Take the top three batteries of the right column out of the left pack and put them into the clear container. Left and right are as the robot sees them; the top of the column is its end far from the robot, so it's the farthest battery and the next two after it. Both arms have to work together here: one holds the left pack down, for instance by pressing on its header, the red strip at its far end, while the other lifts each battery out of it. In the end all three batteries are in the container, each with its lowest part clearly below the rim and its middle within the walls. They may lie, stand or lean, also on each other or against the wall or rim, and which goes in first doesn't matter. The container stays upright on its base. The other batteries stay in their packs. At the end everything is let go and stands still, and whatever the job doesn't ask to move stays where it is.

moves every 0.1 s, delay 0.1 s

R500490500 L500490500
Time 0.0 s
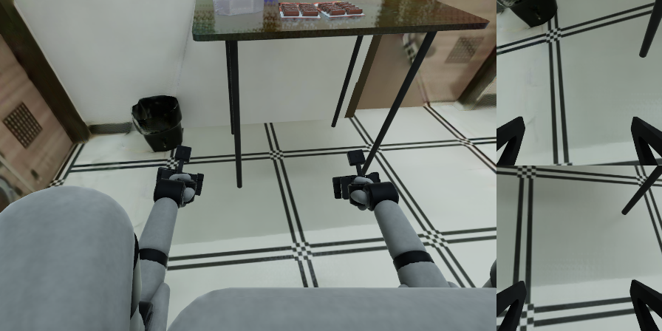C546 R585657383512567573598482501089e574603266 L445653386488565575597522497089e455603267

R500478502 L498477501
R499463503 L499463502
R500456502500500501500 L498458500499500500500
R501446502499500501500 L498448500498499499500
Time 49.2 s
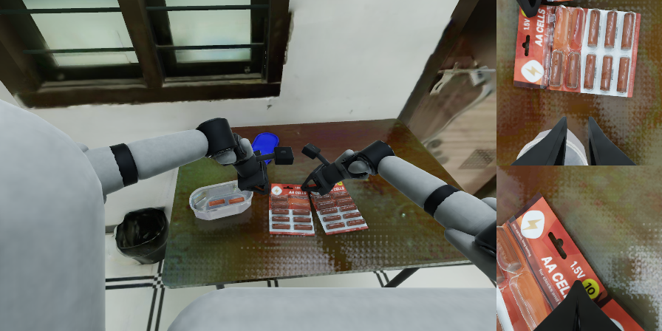C546 R541653373439578516557530577000e590578287 L513631353543590501502500400018e433558295

R500501498 L535511490499506498500
R500501498 L532512491499505498500
R500501498 L518507494499503499500
R500501498 L513507496
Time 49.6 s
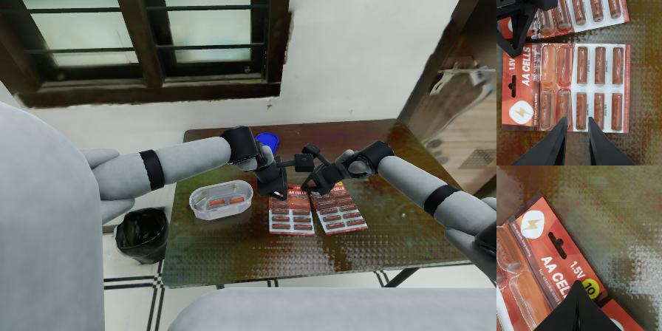C546 R541653373439578516557530577000e590578287 L525634351545589498496500400018e440562298

R500502498 L513509497
R500501498 L513512496
R500501498 L513509495
R500501498 L507506498499501500500
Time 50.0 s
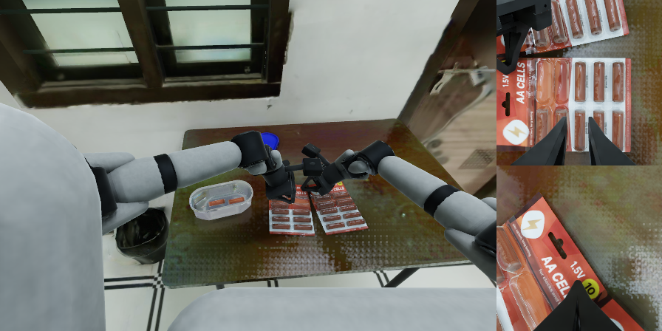C546 R541653373439578516557530577000e590578287 L529638350545589498495500400018e443565299

R500501498 L504506498
R500501498 L504506498e504508499
R500501498 L507506496e505509499
R500501498 L508505495
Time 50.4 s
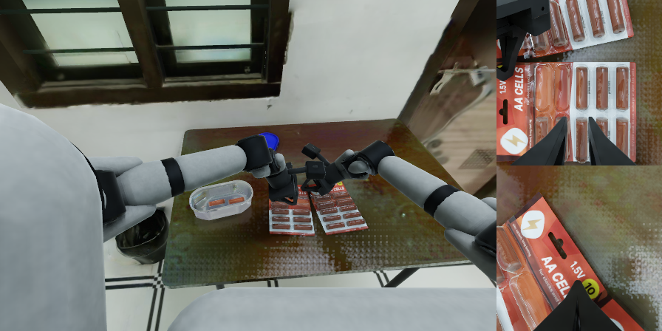C546 R541653373439578516557530577000e590578287 L531640350545589497495500400018e445567299

R500502498 L506504498
R500501498 L502503499
R500502498 L500502499
R500501498
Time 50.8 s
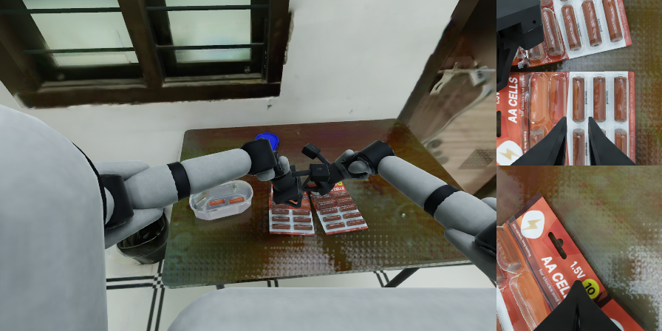C546 R541653373439578516557530577000e590578287 L533641350545589497494500400018e447568299

R500501498
R500501498
R500501498
R500501498
R500501498
R500501498
R500501498
R500501498
R500501498
R500501498
R500501498
R500501498 L503506500
R500501498 L506513500
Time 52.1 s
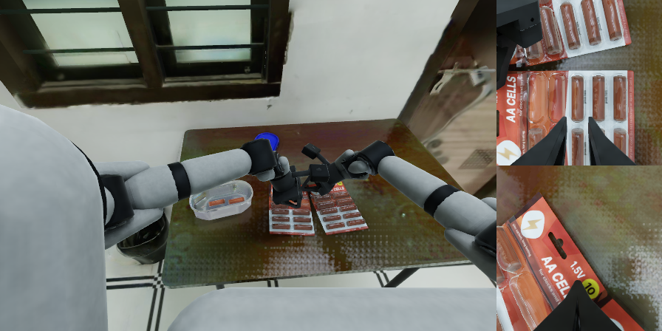C546 R541653373439578516557530577000e590578287 L533642350545589497495499400018e447569299

R500501498 L509515499
R500501498 L510511499
R500501498 L509507500
R500501498 L507506501
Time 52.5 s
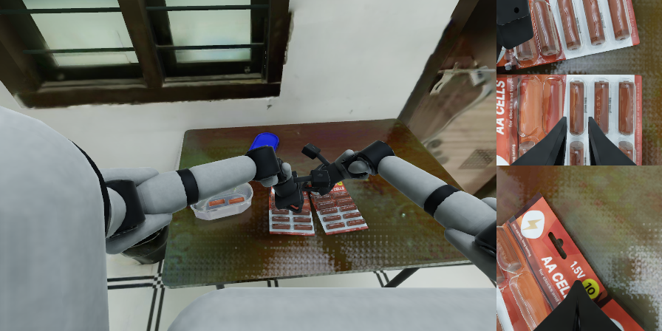C546 R541653373439578516557530577000e590578287 L535648350544590496495497400018e450572299

R500501498 L506506501
R500501498 L506506501
R500501498 L505503501
R500501498 L505503501
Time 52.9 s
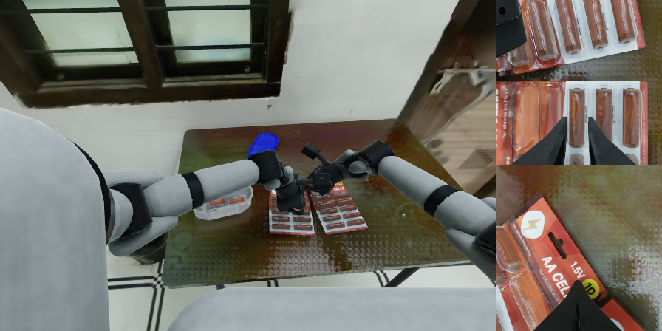C546 R541653373439578516557530577000e590578287 L536650349544589496495497400018e452573299

R500501498 L505504501
R500501498 L505503501502500499482
R500501498 L504500501502500499482
R500501498 L503499500502501499487
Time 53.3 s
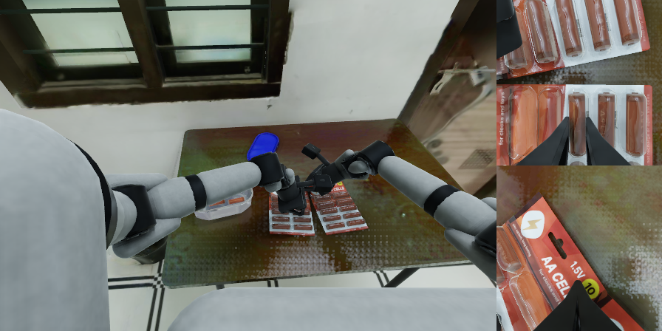C546 R541653373439578516557530577000e590578287 L537652350544590496495498400013e453574299

R500502498 L503499500502501499487
R500501498 L503499500502501499487
R500502498 L503499501
R500501498 L503499501
R500501498 L503499500
R500501498 L503499500
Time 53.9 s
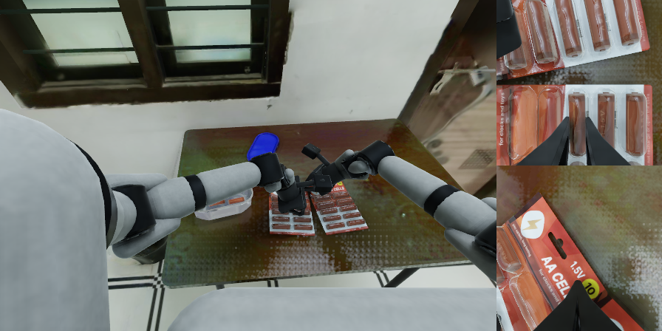C546 R541653373439578516557530577000e590578287 L537651350545589496495499400013e452573299

R500501498 L503499500
R500501498 L502499501
R500501498 L502499501
R500501498 L502499500
R500501498 L503499500
R500501498 L502500501
R500501498 L502500501
R500501498 L503499500
R500501498 L502499500
R500501498 L502494500
R500501498 L502489500
R500501498 L499481501
R500501498 L497475500
R500501498 L484472501
R500501498 L470476501
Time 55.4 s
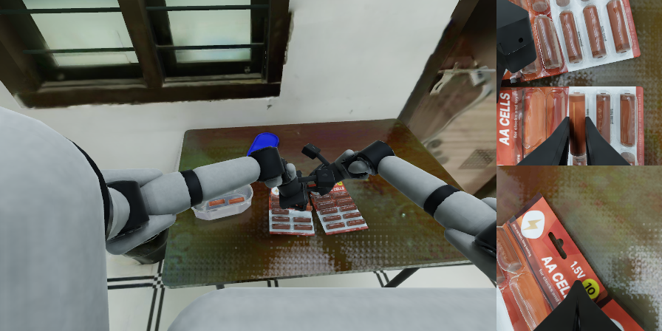C546 R541653373439578516557530577000e590578287 L536643349546589498494501400013e448570299

R500501498 L461480502499498502490
R500501498 L462480504499496501490
R500501498 L469479502499497500490
R500501498 L467484502499495501490
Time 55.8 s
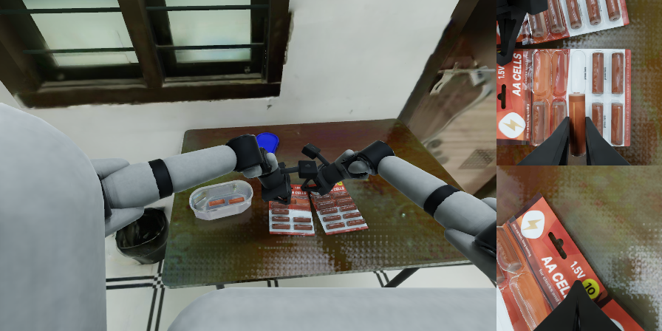C546 R541653372439578516557530577000e590578287 L523637350545589498497500400013e438564296

L463487503499493501490
R500501498 L461488504500491501490
R500501498 L473491504501494501490
R500501498 L474494503500494501490
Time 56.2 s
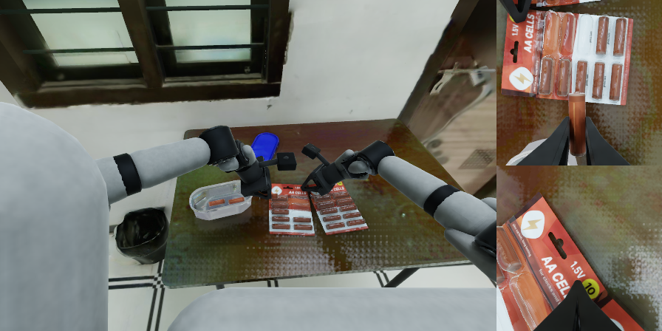C546 R541653372439578516557530577000e590578287 L509633352543590502506499400013e430560292

R500501498 L470495503500493501490
R500501498 L461494505500491501490
R500501498 L472499502500494501490
R500501498 L475499501500494501490
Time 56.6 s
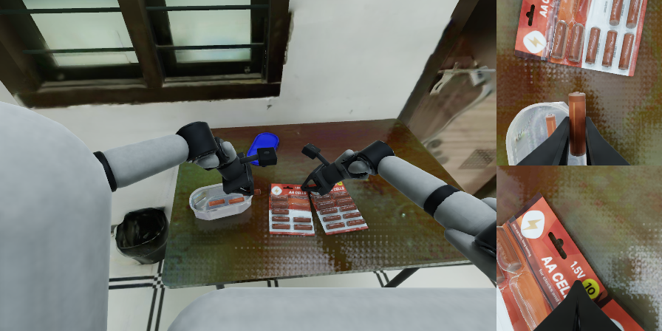C546 R541653372439578516557530577000e590578287 L497632353541591506515499401013e425556288

R500501498 L476497501500494500490
L473496503500494500490
L474498503500495500490
R500501498 L482498502500497499490
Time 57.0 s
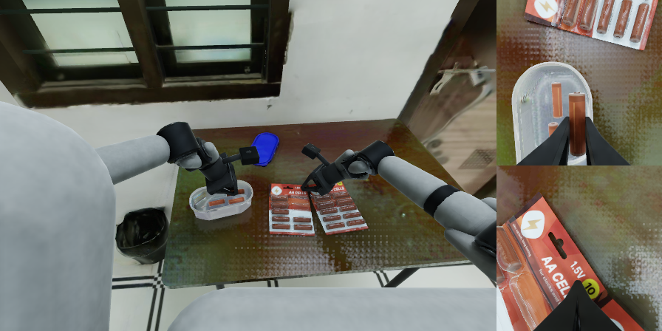C546 R541653372439578516557530577000e590578287 L488632354540591508521499402013e421554285

R500501498 L485498502501497499490
L487498502
R500501498 L492498501
R500501498 L494497501
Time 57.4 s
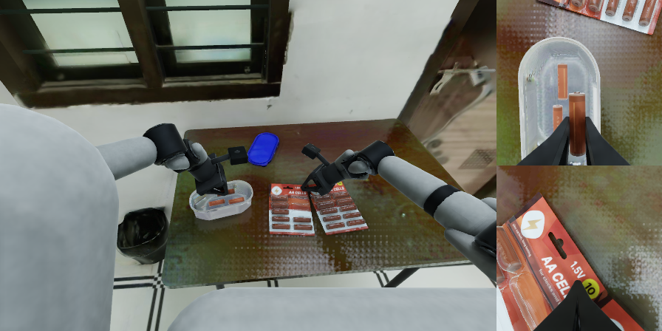C546 R541653372439578516557530577000e590578287 L483633354540591509524499403013e419553283

R500501498 L494497501
R500501498 L492498501500499500490
R500501498 L493498501
L493498501
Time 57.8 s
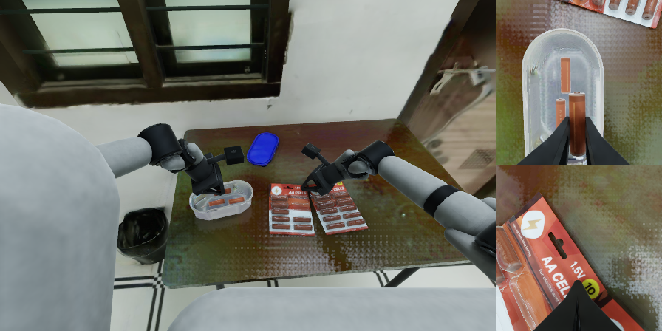C546 R541653372439578516557530577000e590578287 L481632354540591510524500403013e418552282

L496497501
R500501498 L497498500
L500498500
R500501498
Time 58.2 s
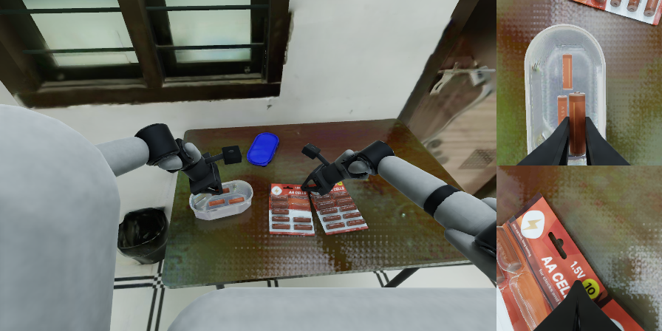C546 R541653372439578516557530577000e590578287 L480632355540591510524501403013e418551282

R500501498 L500498500
R500501498 L499498500
R500501498 L500498500
R500501498
R500501498
R500501498
R500501498
R500501498
R500501498
L495508499499499501490
R500501498 L492517497499499503490
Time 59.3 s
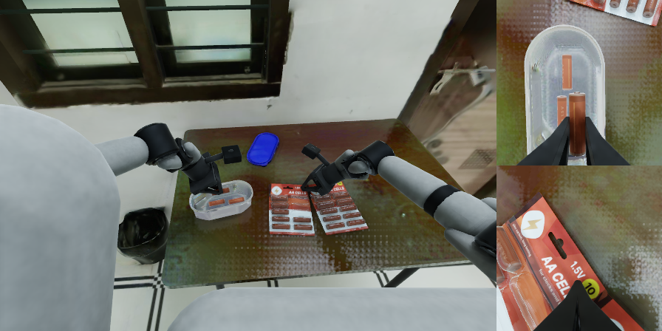C546 R541653372439578516557530577000e590578287 L479632355540591510524500403013e418552282

R500501498 L493527496498500505490
L499531497499501507490
R499498500 L504530497499501504490
R497495503 L505526497
